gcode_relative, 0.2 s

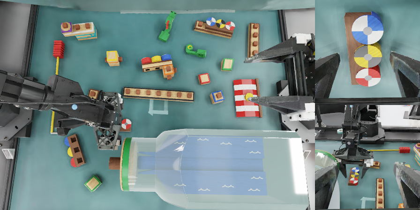R 2 -177 295, -1 100 -9, 100 1 4, 65. L -51 123 21, -1 -3 -100, 100 -2 0, 58. Camera -126 4 667, 21 -1 -98, 1 -100 1

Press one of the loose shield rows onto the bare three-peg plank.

T2 G91 G1 X0.0 Y0.0 Z0.0 A0.0 B0.0 C0.0 S56.7
